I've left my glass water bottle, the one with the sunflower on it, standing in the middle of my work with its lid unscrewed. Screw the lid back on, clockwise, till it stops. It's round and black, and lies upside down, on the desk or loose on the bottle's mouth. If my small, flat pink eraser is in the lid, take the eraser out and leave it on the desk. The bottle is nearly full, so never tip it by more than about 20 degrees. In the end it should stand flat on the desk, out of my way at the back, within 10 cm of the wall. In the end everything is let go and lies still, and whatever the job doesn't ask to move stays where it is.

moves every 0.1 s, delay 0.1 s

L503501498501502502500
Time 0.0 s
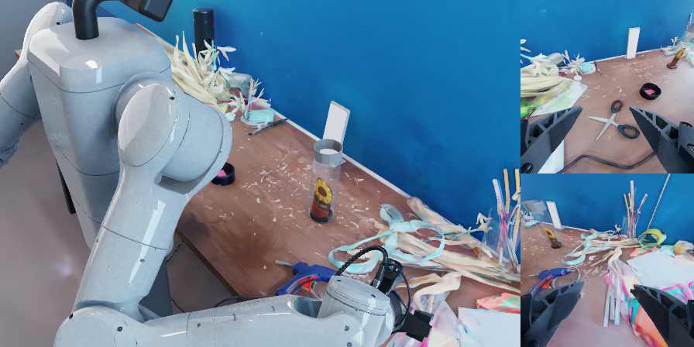C535 R554678410543560567583502445079e449651371 L437678575579559518523499403079e361649489

L505502495501504504500
L513503489503510508496
L518505484505515512500
L524507478506520515493
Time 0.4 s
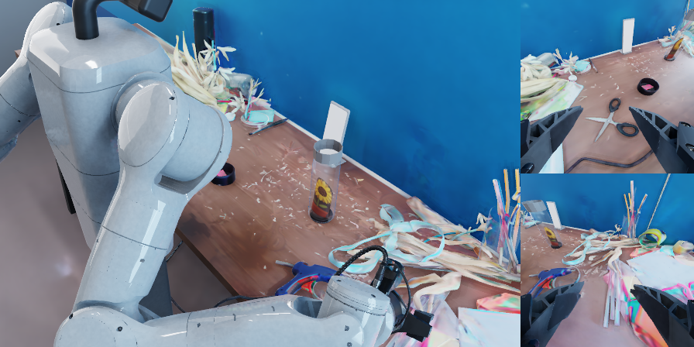C535 R554678410543560567583502445079e449651371 L440679572575565513513505401076e359646493

L527509475507522517495
L528508474507523518493
L528508473507523518495
L528508474507523517494
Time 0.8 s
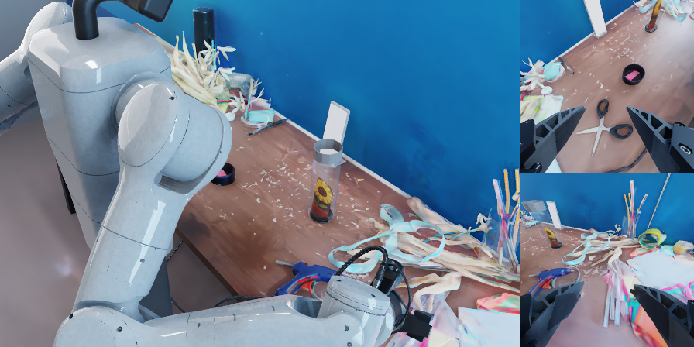C535 R554678410543560567583502445079e449651371 L451682563557582500480514403068e356639511

L528508474507523517500e514466571
L527508475507523518494e527458578
L526509475507523518495
L525509477508523518493
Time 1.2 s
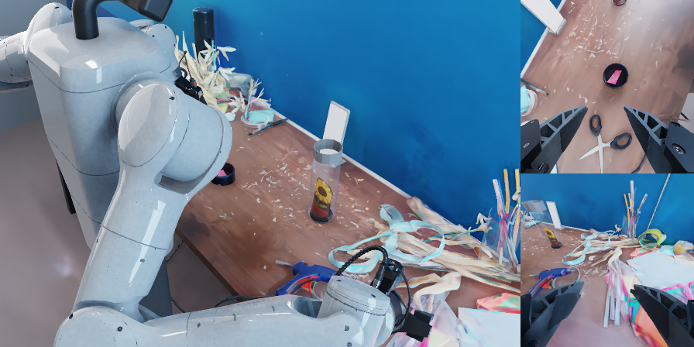C535 R554678410543560567583502445079e449651371 L462686553534594493447513416060e363626539

L523508480509522519500
L524507480509522520494e575528531
L531505478509524520500e586515534
L529502482509521516500e578498532
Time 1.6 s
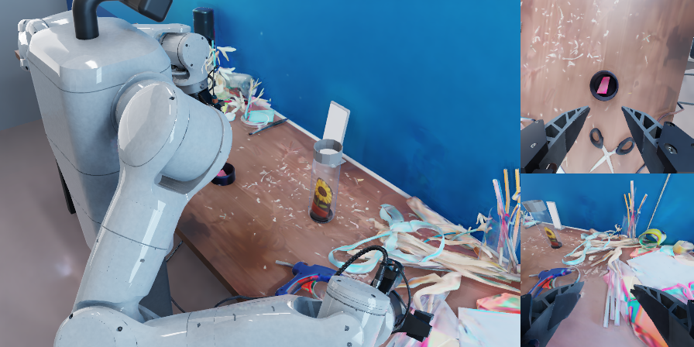C535 R554678410543560567583502445079e449651371 L468690546514599493428505431052e380623555

L523500490509518513500e565485527
L513498498507511508500e540485517
L505497503504504503500e515491506
hold
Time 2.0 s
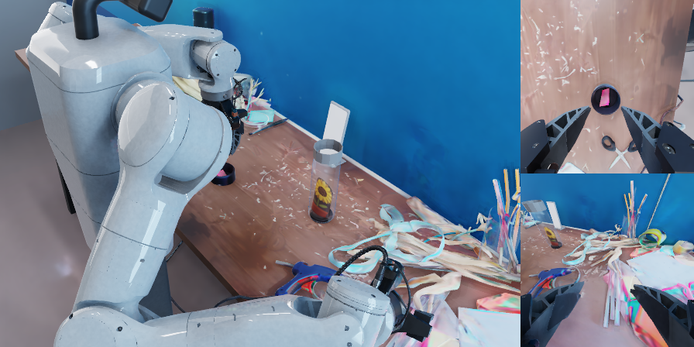C535 R554678410543560567583502445079e449651371 L475690542500600500417500445051e399622562

hold
hold
L501504500500501500500
L501507501500503500500
L501513501500505500495
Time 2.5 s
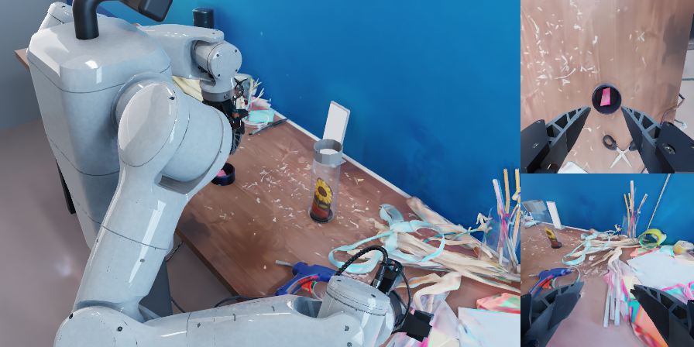C535 R554678410543560567583502445079e449651371 L475691542500600500416500446051e400622562

L501518500500505500495e502497502
L499520499500504500490e503496502
L498519502500502501490
L498518502500500501490
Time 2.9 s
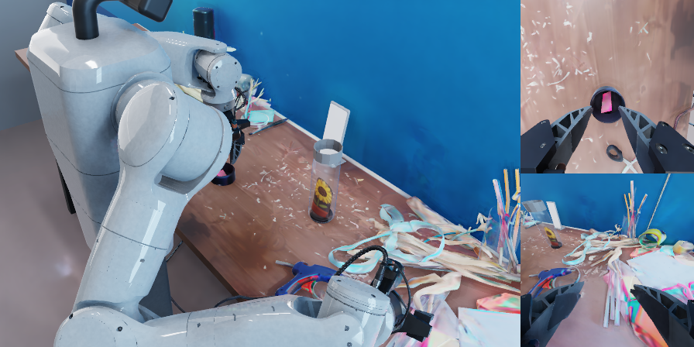C535 R554678410543560567583502445079e449651371 L476698542501600500413501451041e400622563

L499516500500500500491
L499511499500501500494
L499507499
L500503499e502496502
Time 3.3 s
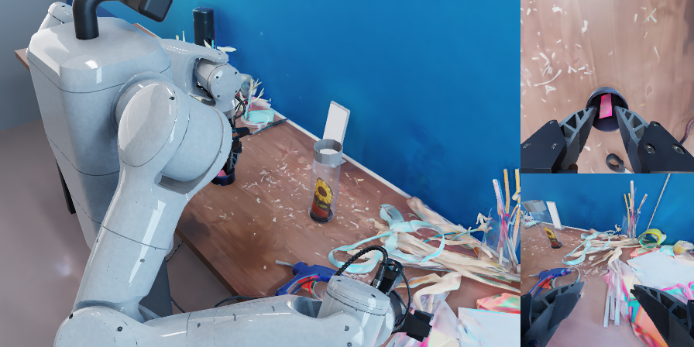C535 R554678410543560567583502445079e449651371 L475703543500600500413500451030e401623562

Le502495502
L500500502
hold
hold
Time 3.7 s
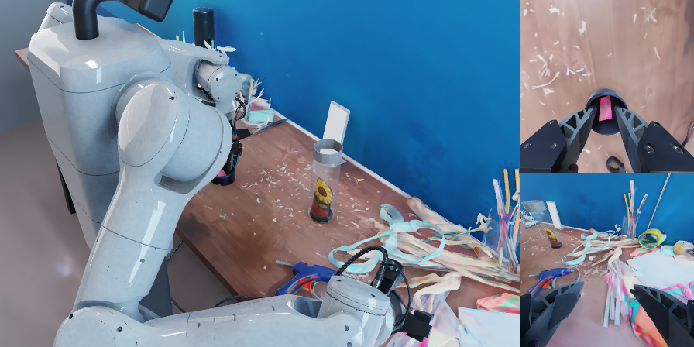C535 R554678410543560567583502445079e449651371 L476704542500600500412500452030e401622562

hold
L500501501
L500503501
L500504500
L500504499
L500504498
L500504498
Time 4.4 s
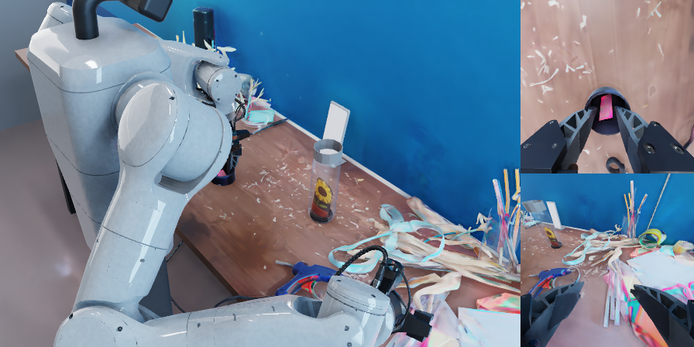C535 R554678410543560567583502445079e449651371 L475705543500600501413500451030e401622562

L500505498
L501505498e504496502
L500500500
L500500500500500500500
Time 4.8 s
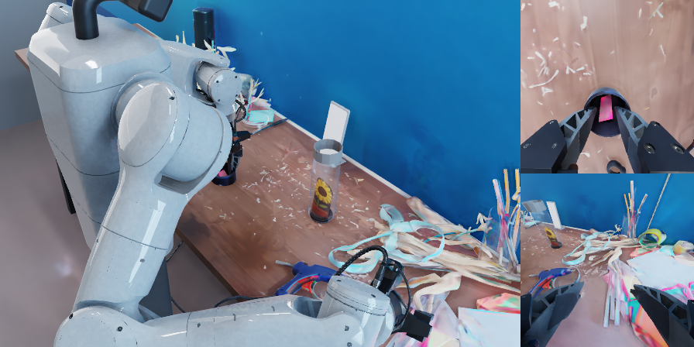C535 R554678410543560567583502445079e449651371 L476705543501600500413501451030e401622563

hold
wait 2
L500500499
L500500499500500500495
L500500499500500500495
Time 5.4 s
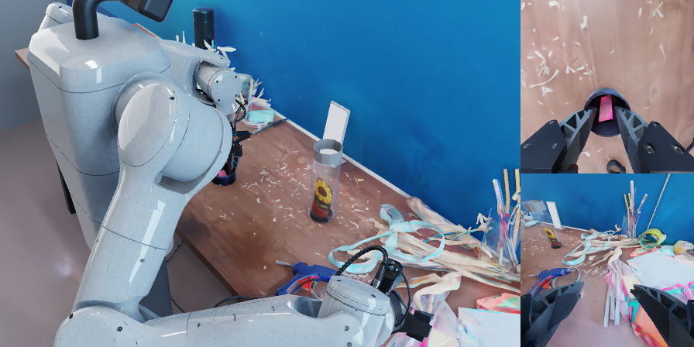C535 R554678410543560567583502445079e449651371 L476705543501600500413501451029e402621563

L500500500500500500490
L500500500500500500490
L500500500500500500490
L500500500500500500490
